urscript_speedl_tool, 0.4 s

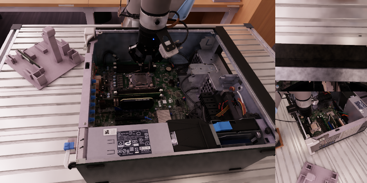R 62 452 465, 0 100 0, 99 0 11, 24. Camera 483, 5 79 62, 100 -7 0

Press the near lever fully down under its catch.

speedl(in_tool([-0.001, 0.005, 0.016, 0.00, 0.00, 0.00]), a=5)
rq_move(187)
